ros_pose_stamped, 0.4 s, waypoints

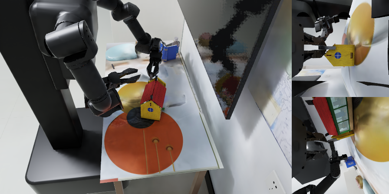R 238 135 184, 92 39 -7, -35 87 34, 33. L 327 153 160, -29 -94 -16, 96 -30 -1, 16. Camera 194 -895 1032, 7 70 -71, 100 -9 0
right_pose: {position: {x: 0.2378, y: 0.1354, z: 0.1843}, orientation: {x: -0.021, y: 0.730, z: 0.251, w: 0.636}}
right_gripper: {position: 0.0328}
left_pose: {position: {x: 0.3272, y: 0.1533, z: 0.1602}, orientation: {x: 0.611, y: 0.455, z: -0.524, w: 0.381}}
left_gripper: {position: 0.0162}

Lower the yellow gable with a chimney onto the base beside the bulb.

right_pose: {position: {x: 0.2377, y: 0.1354, z: 0.1844}, orientation: {x: -0.018, y: 0.732, z: 0.246, w: 0.636}}
right_gripper: {position: 0.0330}
left_pose: {position: {x: 0.3280, y: 0.1525, z: 0.1612}, orientation: {x: 0.610, y: 0.457, z: -0.522, w: 0.382}}
left_gripper: {position: 0.0000}
